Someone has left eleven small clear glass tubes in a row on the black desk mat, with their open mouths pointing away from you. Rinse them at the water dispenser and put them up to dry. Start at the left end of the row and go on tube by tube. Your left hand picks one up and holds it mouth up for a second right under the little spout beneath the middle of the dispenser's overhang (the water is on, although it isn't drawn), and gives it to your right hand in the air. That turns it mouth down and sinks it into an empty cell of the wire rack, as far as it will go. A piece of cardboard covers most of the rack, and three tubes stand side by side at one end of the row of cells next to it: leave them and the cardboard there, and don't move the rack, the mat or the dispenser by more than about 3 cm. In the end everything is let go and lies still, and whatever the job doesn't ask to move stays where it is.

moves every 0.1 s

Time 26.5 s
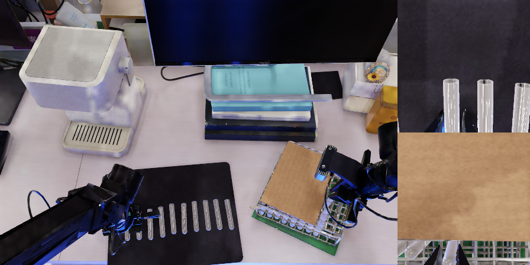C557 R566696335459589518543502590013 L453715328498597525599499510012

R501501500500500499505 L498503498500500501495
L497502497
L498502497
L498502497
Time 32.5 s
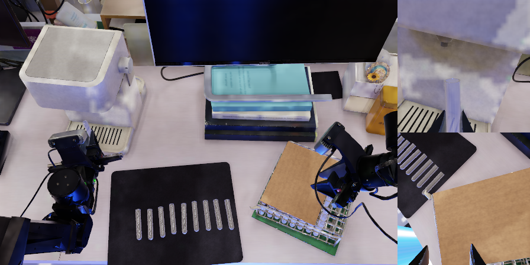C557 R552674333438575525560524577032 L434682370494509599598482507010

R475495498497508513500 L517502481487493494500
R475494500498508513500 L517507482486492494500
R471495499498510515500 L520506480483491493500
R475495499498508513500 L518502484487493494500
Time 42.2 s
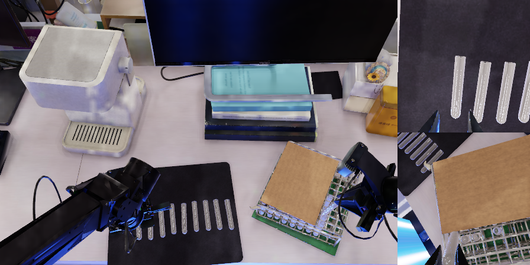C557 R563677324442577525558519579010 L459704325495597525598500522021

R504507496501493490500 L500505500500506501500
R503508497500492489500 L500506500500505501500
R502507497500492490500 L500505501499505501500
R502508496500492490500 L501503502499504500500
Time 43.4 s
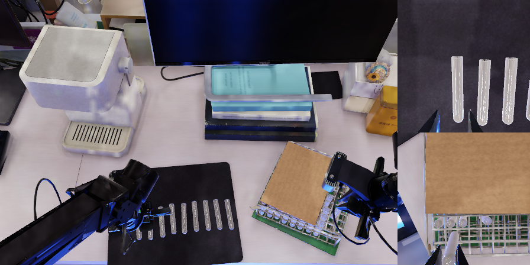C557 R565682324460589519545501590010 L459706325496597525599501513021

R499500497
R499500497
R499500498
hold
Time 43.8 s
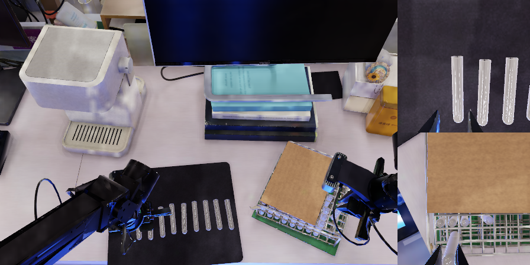C557 R565682323460590519545501590010 L459706325496597524599501513021

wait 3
R500501499
R501503499
R501505499
R501505501
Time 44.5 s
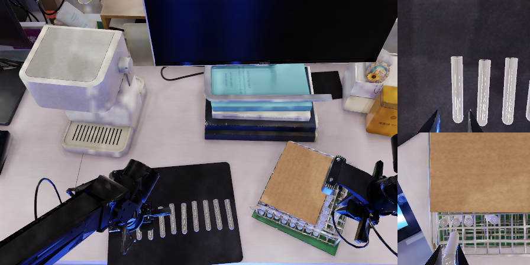C557 R564684322459590517545503589010 L459706325496597525599501513021

R501506502
R501506502
R501507502
R502509501
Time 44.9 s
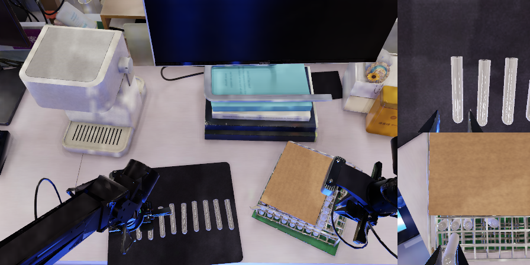C557 R564685323457588519544502590010 L459706325496597525599501513021

R503509501
R504508500499500497500
R502502501
R502501501
R502501501
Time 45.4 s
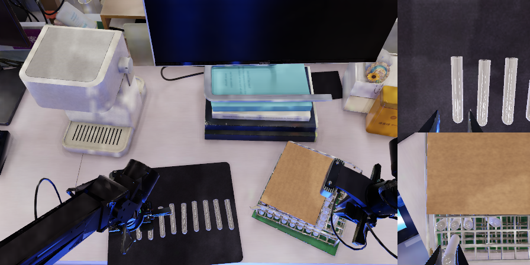C557 R564687322458589518545503589010 L459706325496597525599501513021

R502501501
R502501501
R502501501
hold
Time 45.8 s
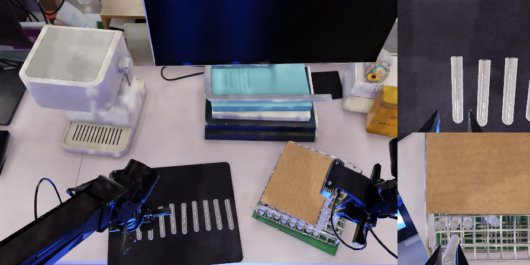C557 R564687322459589518544502590010 L459706325496597525599501513021

R501504500501500502500 L499506501
R500508500502500505500 L500511503
R499509499502500505500 L500517504
R498507500502499503500 L499520505
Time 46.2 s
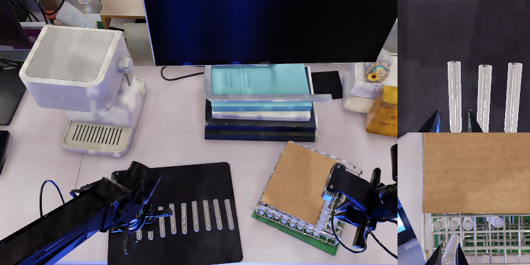C557 R565690322456588519544503590010 L459710326496597524599501513021

R498508501 L499518505
R498510501 L500514505
R498512500 L500509503
R497512500 L499506502
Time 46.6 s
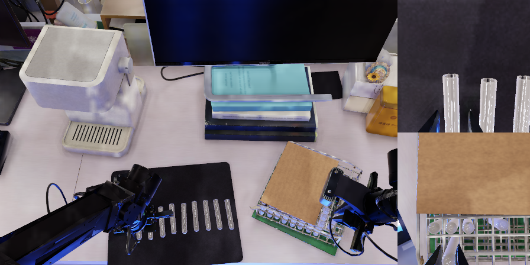C557 R565695322456588520544502590010 L459715328496597525599501513021

R498510501 L499504501
R498508501 L499503500
R498505501 L499503500501499500486
R498502500 L499503500501499500486
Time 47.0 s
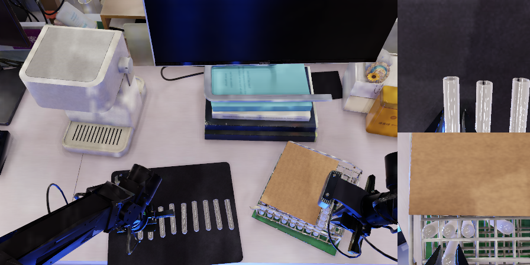C557 R565698322456588520544501590010 L460715328497597525599499512012

R498501500500500502508 L496497500503499502494
R498500499500500502508 L495491499505499502500
R498496500500500502506 L491480504512500502500
R498492500 L490470510519502501500
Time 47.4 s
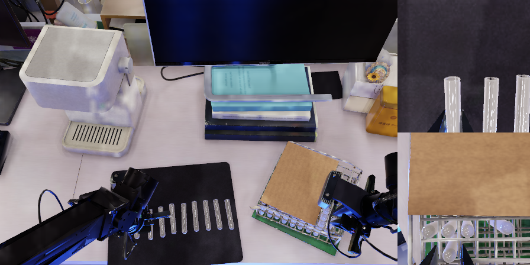C557 R565697322456588520544501590017 L458711328496594534599500512010

R497485499 L485468519520502501500
R497481498 L481471524517502501500
R498479498 L478473525516502501500
R498487498 L487483515510502501500
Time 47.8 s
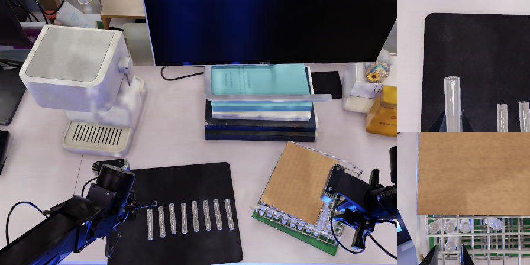C557 R565691323456588520544501590017 L451701336497585552599498510010

R497486498 L487485518511502501500
R497482498 L482485523513502500500
R498477499 L477480530516502500500
R498485497 L488485521511503500500
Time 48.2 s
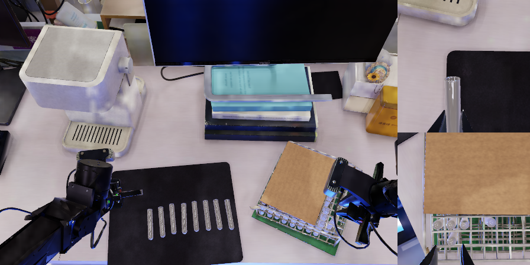C557 R565685323456588520544501590017 L444697343496577564600498509010

R497488497 L489487521511504500500
R497488497 L485487526513504499500
R497484499 L479484533516503500500
R497489498 L489488523512503500500
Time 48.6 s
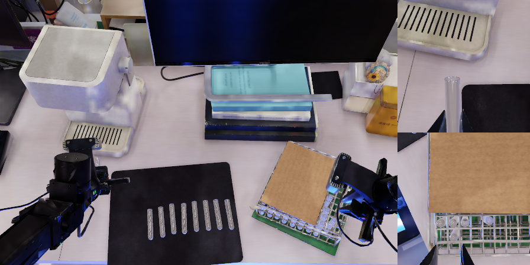C557 R565681323456588520544501590017 L437694352498568574600497506010

R497493498 L491489523512503500500
R498494498 L488489529513503500500
R498492499 L482487535516503500500
R497494499 L490487524512503500500
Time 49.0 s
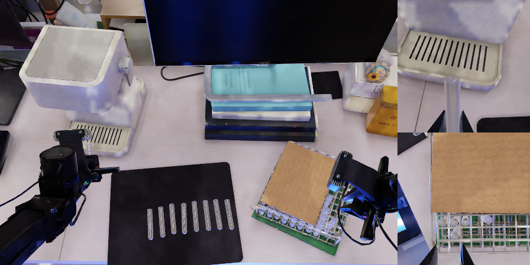C557 R565679323456588520544501590017 L431693361499558581600496504010

R497497499 L493485527515503500500
R498498499 L491485534519504500500
R498498499 L492487527517503500500
R497498499 L495484525519503500500
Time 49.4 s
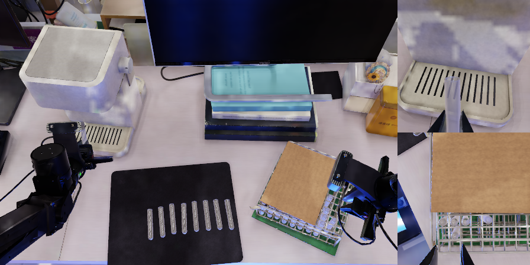C557 R565679323456588520544502590017 L428691371501543590600496501010

R497498499 L496485527521504500500
R498498499 L497488519516503500500
R499499499 L499486517518503501500
L501486518520504501500
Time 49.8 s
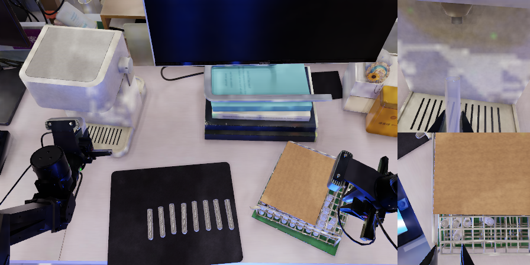C557 R564679323455587520543502590017 L426691378504526597600496497010

L500488514516503501500
L500485512517503501500
L501484512519503501500
L501487510518503501500
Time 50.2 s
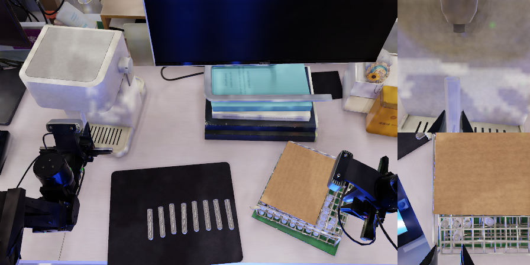C557 R564679323455587520544502590017 L426691383506509599600497494010

L502485509517503501500
L502485508517503500500
L502487507515502500500
L502488505513502500500
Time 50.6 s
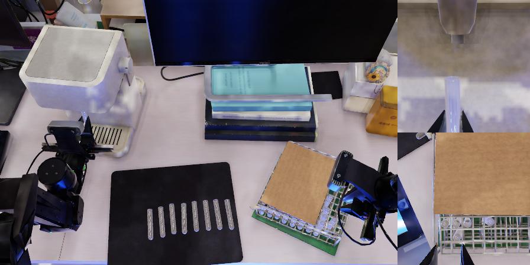C557 R564679322455587520544502590017 L426689386508493599600498492010

L503488505512502500500
L503490502509502500500
L502491500505502500500
L502491499503502500500
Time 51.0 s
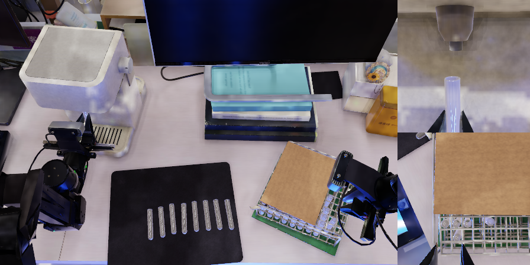C557 R564679322455587520544502590017 L426689387509487599600499491010

L502493499503501500500
L502493499
L502493499
L501495499
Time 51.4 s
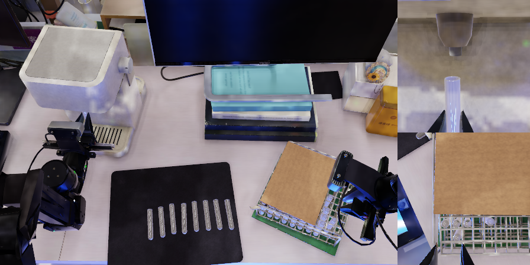C557 R564679322455587520544502590017 L426688387509485598600499491010

L501496500
L501497500
hold
hold
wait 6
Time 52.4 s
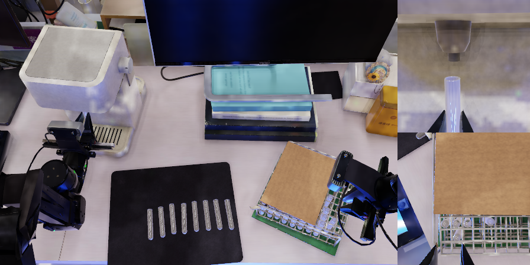C557 R564679322455587520544502590017 L427687387510484598600499490010

R496497500499503504515 L500501495498499499500
R493494499498506508515 L499501490495498497500
R485491499496510513509 L500502482491495494500
R479489498495512516500 L501504477487492492500
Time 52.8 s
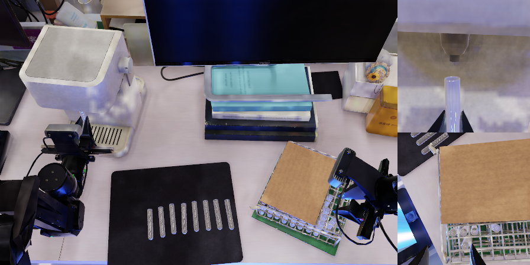C557 R561677322447582522550510586032 L427685382506490599600494493010

R472489499495513518500 L507503472485491491500
R467489500496512517500 L512502470484491491500
R474492502497509513500 L510504478488493494500
R474493504497510513500 L513505480487492494500
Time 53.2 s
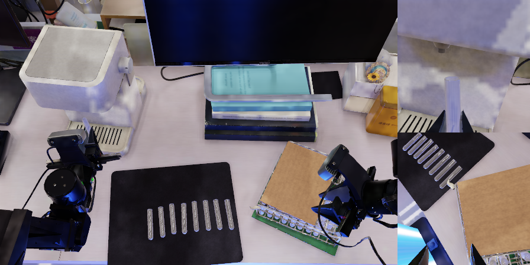C557 R550674322435572526558524578032 L433683372497505600599485503010

R470495504496511514500 L518504477484490492500
R474494504497509512500 L516502482488492494500
R475494505497510513500 L516505483486492494500
R471495505496511514500 L520505481484491493500
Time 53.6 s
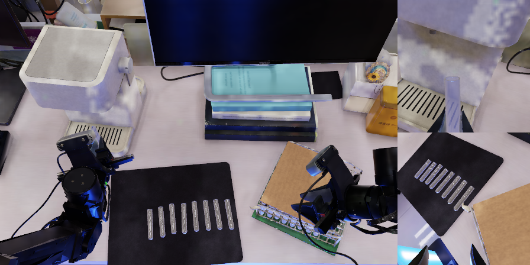C557 R540673322428562531562536570032 L441681364490520597596478515010

R475494505497509512500 L518501484487493494500
R474493508498510513500 L517504484486492494500
R470495508497511515500 L522503483484490494500
R476495508498509512500 L519501486487492495500
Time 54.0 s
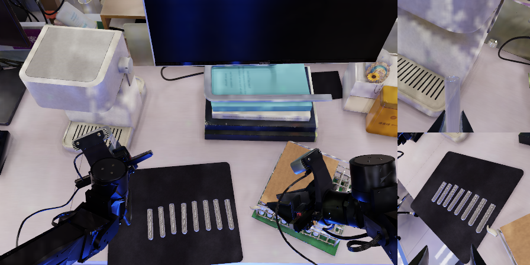C557 R530672323422552535561550562032 L451678359485535592593472525010

R477494510498511512500 L517503484487491495500
R472495510498513514500 L521502483485490494500
R476495509499511512500 L519500486488492495500
R477493512499511512500 L517503484487491496500
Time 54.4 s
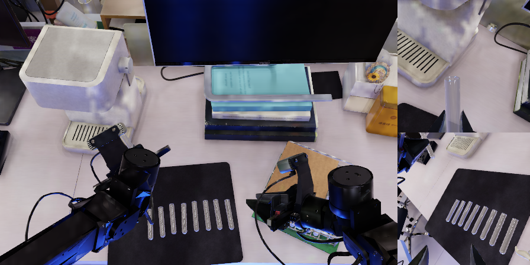C557 R520672324420541543559561553032 L460675354482549585587468537010

R472496513498513514500 L521504482484490495500
R477497511498511512500 L519503485487492496500
R475494513499512514500 L514505485486491496500
R469494514498514517500 L516504484484489495500
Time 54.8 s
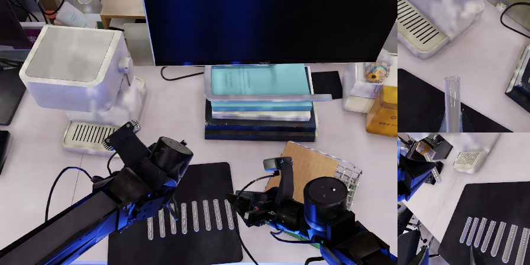C557 R509674326420531550555571543032 L470674350479563575580467550010

R479495511499511513500 L510503487488492497500
R484492512499512514500 L507506487487493497500
R481494514499514516500 L510505488484491495500
R486496509499510512500 L506505490488494497500
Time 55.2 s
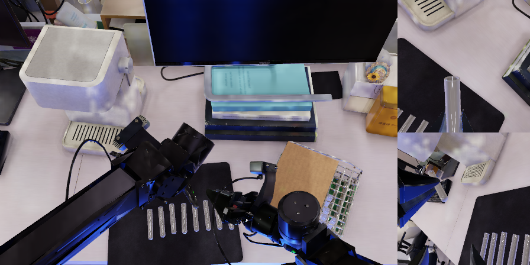C557 R501675329422522559548581534032 L476673347479575562573469561010

R490493510499511514500 L504507488487493497500
R488493511498513517500 L506505489485492496500
R491495508499510513500 L503505490488494497500
R493493509499512514500 L501506489486493497500
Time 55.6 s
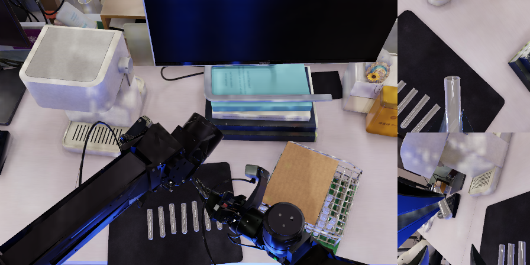C557 R497675331426512567539588526032 L480673344482585550565473571010

R493493509499513516500 L502504491485492496500
R495494507499510513500 L500505491488494497500
R497491508499511514500 L498506490489495499500
R497493508498512516500 L499504492489495498500
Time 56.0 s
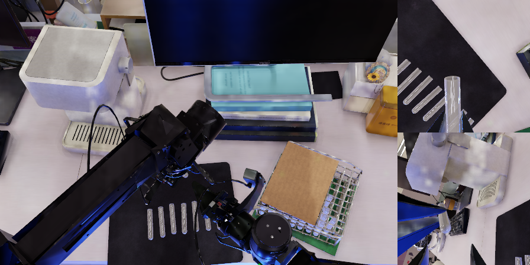C557 R494676333434505575528594519032 L482673343485592537558477578010

R497494506499511514500 L498505493490495499500
R498492507499511514500 L497505493492496500500
R498492507499511515500 L498505493493498501500
R499494506499509513500 L497504494495499502500
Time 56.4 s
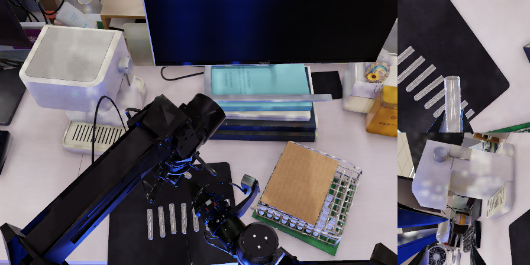C557 R492676334442498581516598514032 L483674342487595530554481582010

R500495506499507510500 L496504496496499502500
R501494504500505506500 L495504497497499503500
R502495503501503504500 L495504497497500503500
R502495502501503503500 L494504497498500503500
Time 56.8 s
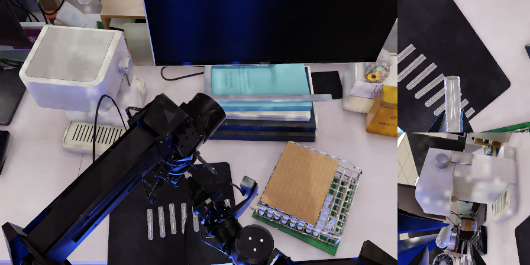C557 R492675335445496583512598513032 L483674341488595529553482583010

R502495502501502502500 L494503497498500503500
R502496502501502502500 L495503498498500503500
R502496502 L497501499
R502496502
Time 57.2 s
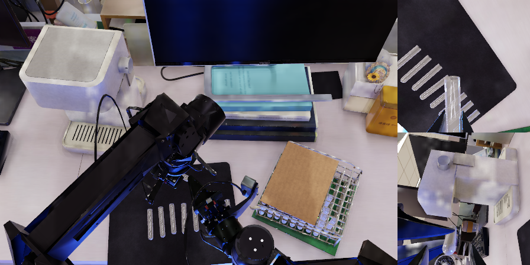C557 R492675335446494584511598514032 L482674341486595527553485583010

R501498501
hold
hold
hold
R496500503
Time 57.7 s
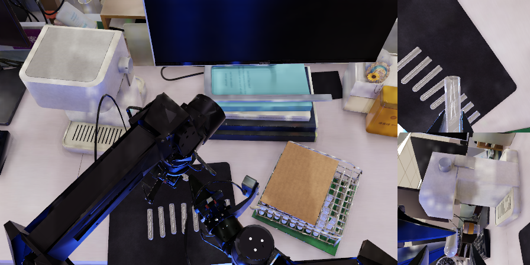C557 R492674336446494584510599514032 L482674341485595527554485583010

R492500505
R491500505
R492502505
R494503504499500499490
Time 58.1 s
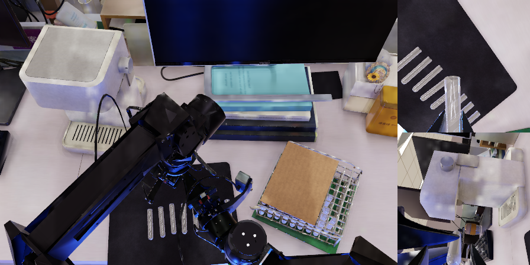C557 R489673338446493584509598515030 L482674341485595527554485583010

R496504503499500499490
R499503501499500499478
R500502500499500499483
R500502500499500499493
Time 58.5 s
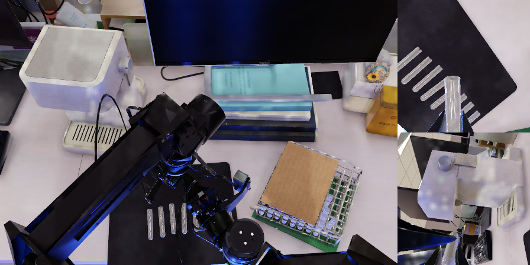C557 R488674338446493584510599514010 L482674341485595527554485583010

hold
hold
hold
L500500500500500500520
L500500500500500500520
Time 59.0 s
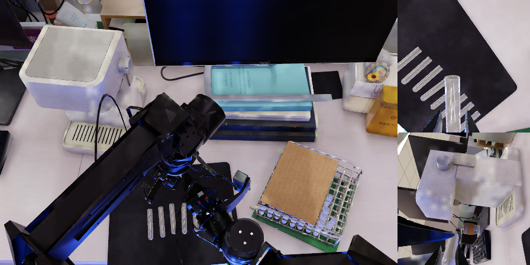C557 R488675338446494584510599513010 L482674341485595527554485583023

L500500500500500500512
R500498500
R500498500
hold
R500498500
R502498498501499499500
R504497497502498497500
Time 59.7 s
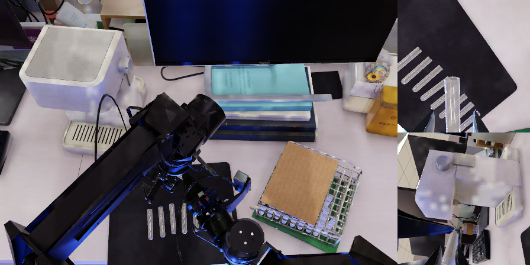C557 R489674338446494584511598514010 L482674341485595527554485583029

R510498494503494492500 L499500501
R516500492503491487500 L497500501
R525500490503490484500 L495500502500503500500
R530501487503488482500 L493501502500505500500
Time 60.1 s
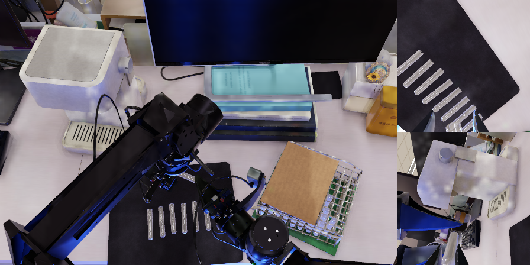C557 R497672334437499578523596519010 L480675341484595526555486582029

R520502490502491486500 L496499502500504500500
R521504491502491486500 L496500501500506500500
R528505490502489484500 L494503499500509500500
R523503493502492487500 L495502499500507499500
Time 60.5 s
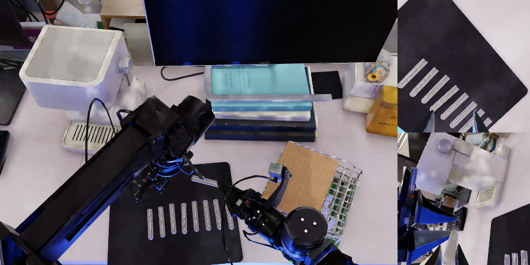C557 R507670331430507571535590526010 L478676341484595527562488578029

R522505492501491486500 L494505497500508499500
R528506491501489484500 L491512493499510500500
R523505494501491487500 L494509495499508499500
R522507492501490486500 L496509495500508499492
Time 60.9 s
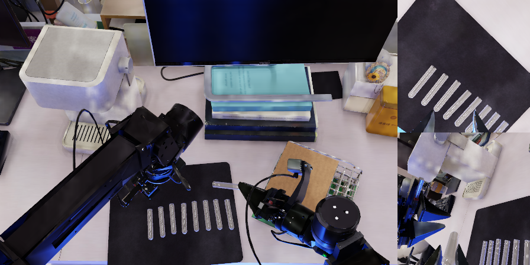C557 R517670329425517563546583532010 L474680339486595527569491571027

R529505491502488484500 L495513491500510499492
R523502493502491488500 L496510493500508499495
R523505492501490487500 L498510494500508499500
R529504492501488485500 L497514491500510499500
